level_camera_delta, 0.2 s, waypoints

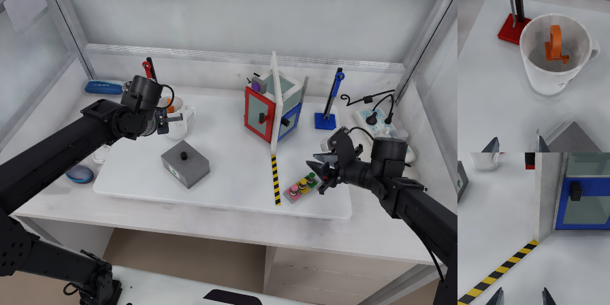R 204 599 447, -63 43 65, 72 0 69, 28. L -211 546 535, -8 72 69, 99 -1 13, 27. Camera 710, -2 78 62, 100 2 0

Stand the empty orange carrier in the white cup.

R500500500500500500499 L494503491499499501501
